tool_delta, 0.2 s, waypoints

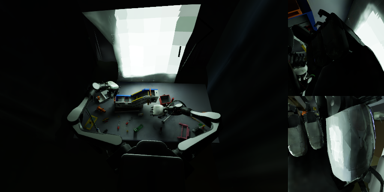R 134 1176 542, -14 97 -21, 96 8 -27, 8, tips 31 88 71, 33 54 74, 27 73 8, 43 70 -3, 56 69 -17. L -231 1065 664, 32 85 -41, 51 21 84, 0, tips 28 -82 75, 28 -55 76, 22 -72 16, 37 -71 6, 54 -70 -5. Camera 1221, 1 84 54, 100 -2 0

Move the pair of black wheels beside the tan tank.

R519528486503501519513t500502501i500498501 L500500500500500500500t500500500i500500500
